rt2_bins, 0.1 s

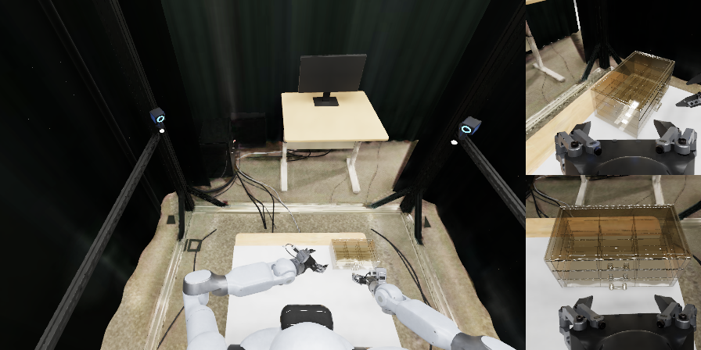R 469 -396 84, 64 0 -77, 0 -100 1, 89. L 514 -190 164, 47 -68 -57, -82 -57 0, 89. Camera -63 58 1365, 69 3 -72, 2 -100 -3

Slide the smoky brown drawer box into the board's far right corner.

0 128 128 128 128 128 128 0 128 128 128 128 128 128 0
